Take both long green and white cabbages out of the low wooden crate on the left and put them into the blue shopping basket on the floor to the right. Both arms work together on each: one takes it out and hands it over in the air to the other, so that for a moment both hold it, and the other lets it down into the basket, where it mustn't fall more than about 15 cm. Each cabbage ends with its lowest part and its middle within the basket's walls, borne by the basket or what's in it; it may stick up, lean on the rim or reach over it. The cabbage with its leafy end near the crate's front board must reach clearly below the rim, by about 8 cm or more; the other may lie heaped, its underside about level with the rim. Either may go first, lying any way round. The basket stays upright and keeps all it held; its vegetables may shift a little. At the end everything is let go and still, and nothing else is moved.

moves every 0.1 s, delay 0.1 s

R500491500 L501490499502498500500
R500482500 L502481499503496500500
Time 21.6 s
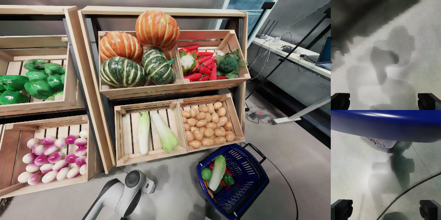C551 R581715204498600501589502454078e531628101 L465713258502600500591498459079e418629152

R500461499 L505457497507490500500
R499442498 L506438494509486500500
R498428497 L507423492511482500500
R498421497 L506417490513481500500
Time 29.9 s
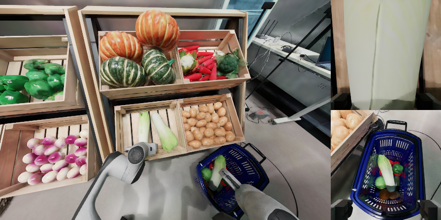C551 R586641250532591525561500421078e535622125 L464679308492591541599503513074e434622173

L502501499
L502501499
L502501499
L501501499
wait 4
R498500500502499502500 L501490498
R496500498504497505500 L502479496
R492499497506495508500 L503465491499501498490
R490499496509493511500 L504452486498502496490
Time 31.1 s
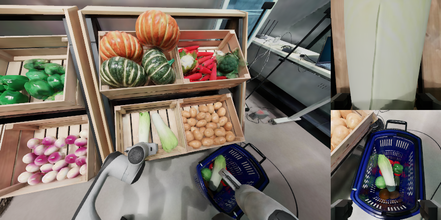C551 R585641250531591526562502421078e535622125 L464678308492591541599503513074e434622172

R490498495510491513500 L505443481497503494490
R492499496509492511500 L504451482497503495490
R491499496509492511500 L505452480496504493490
R489500497510491511500 L507453478495506492490
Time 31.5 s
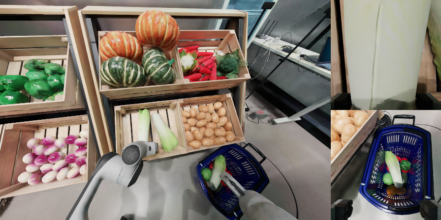C551 R583640248521592533564513424078e534623121 L466666304497591540599498510074e432623169

R487500497511491512500 L508450477494507490490
R490500497509492510500 L507457480495506492490
R490499496510492511500 L510456478495507490490
R488498496511491512500 L514457476494509488490
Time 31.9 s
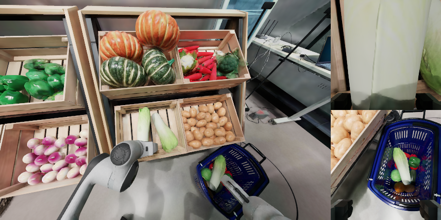C551 R580640247510591540566524429078e534623117 L467655300507593537599490505074e430623166

R488498497512490513500 L517455474493510487490
R486498495513489515500 L522457470493512484490
R484497494515488517500 L528459467492514481490
R487498495513490513500 L523470473494511485490
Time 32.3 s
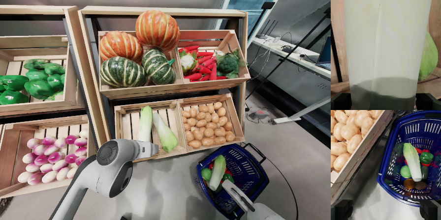C551 R577640245496587548567538437078e534624112 L472645294523592531597477497074e428623165

R487497494514490513500 L526476473493513485490
R485497494515489515500 L530481472492514483490
R483496493516488518500 L537484469491516480490
R483496492517488519500 L540486468491517479490
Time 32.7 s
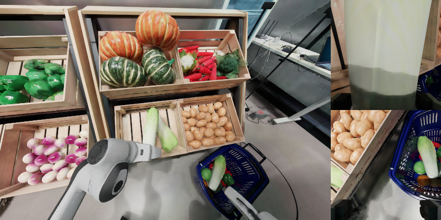C551 R573640243480580556566554448078e536625107 L481641287541588521591460488074e425624165

R483496491518488519500 L540487467491518478490
R483496491518488519500 L540490466492518478490
R482495491518488519500 L540491466492518478490
R483495491518488519500 L539492466492518478490
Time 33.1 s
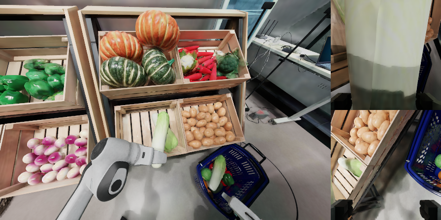C551 R568639240459566563559572463078e539627101 L493639280562578506577440479074e422624166

R483494491518489519500 L539492465492518477490
R483494491518489520500 L539491465492518477490
R483494490518489520500 L539491466492518477490
R483494489518488520500 L539490466492519477490
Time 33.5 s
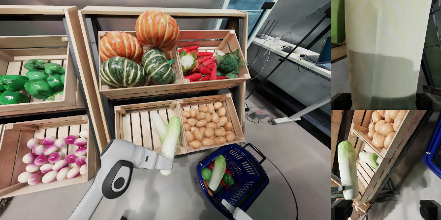C551 R563639238442548566548586480078e543629096 L505639272578562490558423474074e419624168

R483494489518488520500 L539490467492519477490
R483493488518488520500 L539489468492519477490
R481492490518488520500 L539489469492519476490
R479492491518488520500 L538489469492519476490
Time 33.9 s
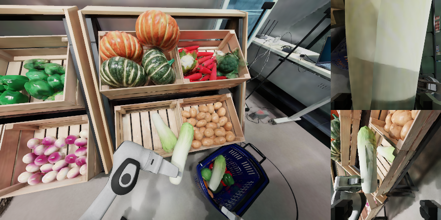C551 R558638235428526564532595498078e549631092 L517638264586542472536410474074e418623171

R474492499515490517500 L536488471493518477490
R473493506512493514500 L532488474494516479490
R474493509510495510500 L526487478495514482490
R481494510507497507500 L521487481496512484490
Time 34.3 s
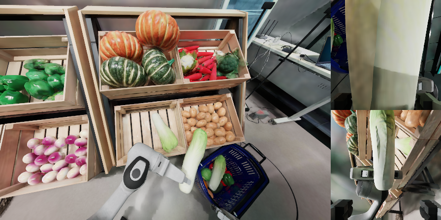C551 R550637234419507558517598511078e554632090 L528638256587522457513403478074e420623177

R488494511505500504500 L516486484497510486490
R494495511504501503500 L513486486498509487490
R496495512504502502500 L510486488498508489490
R496496512503502502500 L508486489499508490490
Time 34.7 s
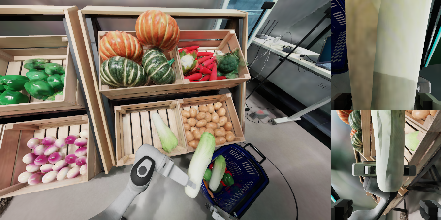C551 R546637235417503556513598514078e555632091 L534638253586511450501402481074e422622180

R497497512503502501500 L506486490499507491490
R498497512503502501500 L506486491499506492490
R500497511503503501500 L506486491499506491490
R501497511503503501500 L507486491499506491490
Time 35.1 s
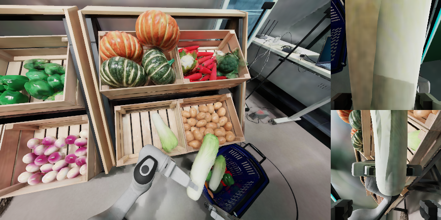C551 R544637235417502556513598515078e556632091 L536638251584506447496402482074e423622182

R501496510503503501500 L505486492499506493490
R501496510503502501500 L503487493500505494490
R501496509503502502500 L500486495500504495490
R501496509503502502500 L499485495501504495490
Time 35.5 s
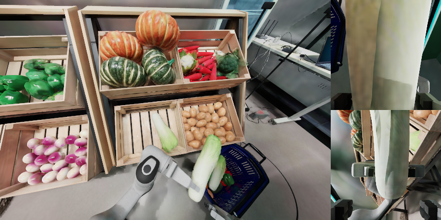C551 R544637236417502556513598515078e555632091 L537639250583503445493402484074e424622183

R501497509503502502500 L499485496501504495490
R501497509503502501500 L499485495501504495490
R501497509503502501500 L500485495500503495490
R501497509503502501500 L500485495500503495490
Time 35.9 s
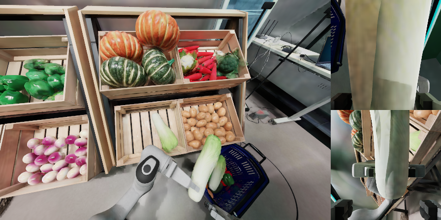C551 R544637236417502556513598515078e555632091 L537639250583503445493402484074e424622183

R501497509502502501500 L500485495500503495490
R501497509502502501500 L500486495501503496490
R501497508 L500486495501504496490
R501497508 L500486495501504496490
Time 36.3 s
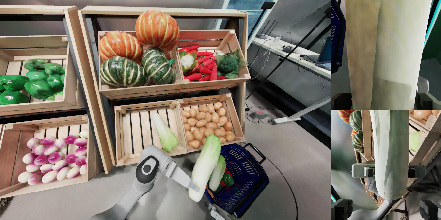C551 R544637236417502556513598515078e556632091 L537638250583503445492402484074e424622183

R501496507 L500486495501504496490
R501497506 L500486495501504496490
R501497506 L500486495501503496490
R502497505 L500487497500503496490
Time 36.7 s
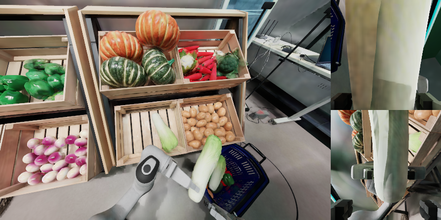C551 R544637237418501557512598516078e556632092 L537638250583502444491402484074e424622183

R501497505 L500490499500502497490
R501497505 L500493499
R501497505 L501494500
R501497505 L501495500
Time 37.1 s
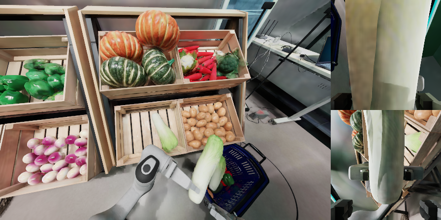C551 R544637237418501557512598516078e556632092 L537636249582501443489402484074e424622183

R501497505 L501495500
R501497505 L501495500
R502497504 L501495500
R502497503 L501495500
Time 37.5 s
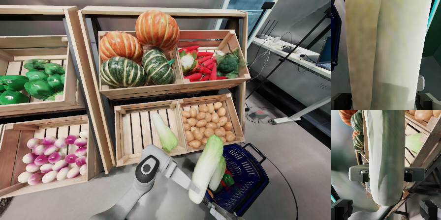C551 R544636237418501557512598516078e556632092 L537636249582500443489402484074e424622183

R502498502 L501495501
R502498501 L501497501
R501499501 L500498501
hold
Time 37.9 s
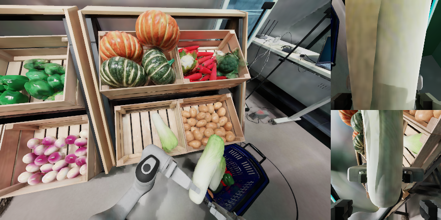C551 R544636238418501558512598516078e556631093 L537635249582500442488402484074e424622183

hold
R501499500
R495498504
R489498509
R482499513
R478499516
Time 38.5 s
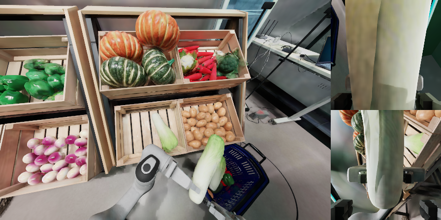C551 R543636239418500558512598517078e556631093 L537635249581500442488402484074e424622183

R479500515
R484499513
R489499511
R492498509
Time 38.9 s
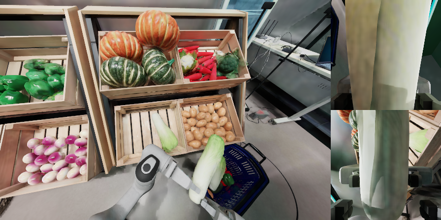C551 R536636243418500557512598517078e556630096 L537635249581499442488402484074e424622183

R493498508
R492499507
R493499506
R493499506
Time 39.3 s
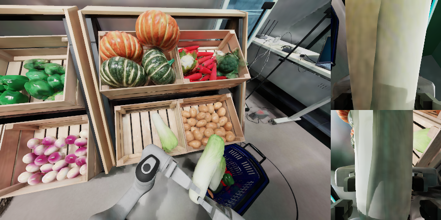C551 R534636245418500557512598517078e556629098 L537635249581499442488402484074e424622183

R494499506
R496499505
R498499504
R499499503
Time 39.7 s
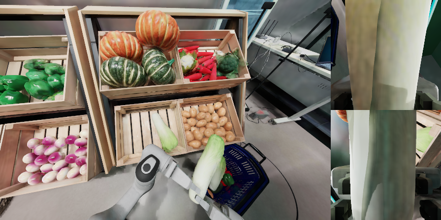C551 R532636246418500557512598517078e556628099 L537635249581499442488402484074e424622183

R500498502
hold
hold
hold
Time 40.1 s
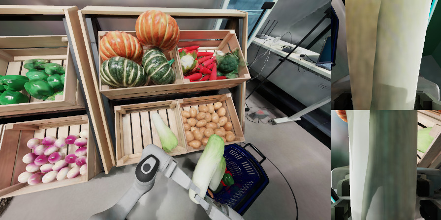C551 R532636246418500557512598517078e556628099 L537635249581499442488402484074e424622183

R500500500500500500460
R500500500500500500460
R500500500500500500460
R500500500500500500460
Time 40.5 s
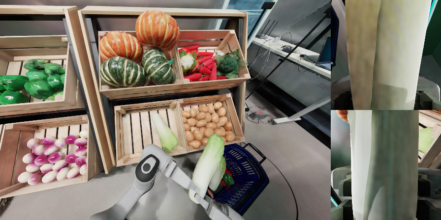C551 R532636246418500557512598517063e556628099 L537635249581500442488402484074e424622183

R500500500500500500460
hold
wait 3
L501500499500500500514
L501500499500500500506
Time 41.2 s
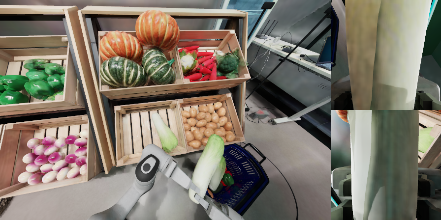C551 R532636246418500557512598517063e556628100 L537635249581500442488402484074e424622183

L501500499500500500506
hold
hold
hold
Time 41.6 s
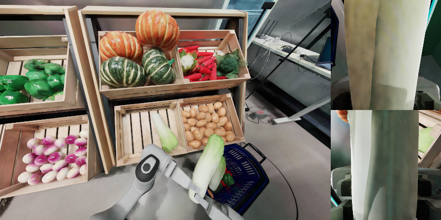C551 R532636247418500558512598517063e556628099 L537635249581499442488402484076e424622183

hold
R510500493 L491501507
R520501486 L480501514
R532505484495502497490 L471501525501495505500
R540509481490502495490 L465502535501491510500
R537509481488502495490 L469503532502491512500
R534511485484502493490 L474501530502488516500
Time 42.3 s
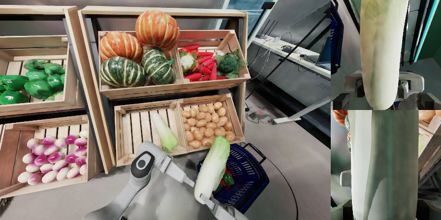C551 R540637246421505560516598512063e555628099 L531635256584502446491402483076e424622183

R531513491480503492490 L479501528502485519500
R531515496477504490490 L483501529502481521500
R533517500475505489490 L483500530503479522500
R533518503474505489490 L483500530503478523500
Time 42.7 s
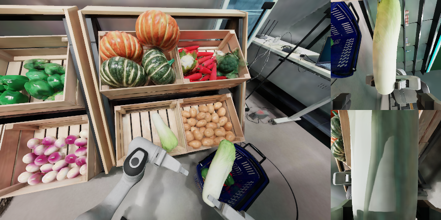C551 R549642244425522562524597495063e552628098 L525635265589516457509402481076e423622182

R533519506473506488490 L482500531503478523500
R534520507473506488490 L482500532503478523500
R534520507473506488490 L482500533503478523500
R535520507472507488490 L482500534503477523500
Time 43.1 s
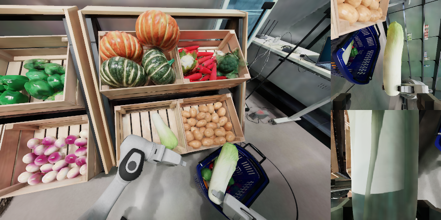C551 R558647245432544559534590472063e550626103 L521635274590536476533407483076e423622179

R536519506472507488490 L482500535503477523500
R537519506472507488490 L481499536503477522500
R537518506472508488490 L481499538503477522500
R538518506472508488490 L481499541503477522500
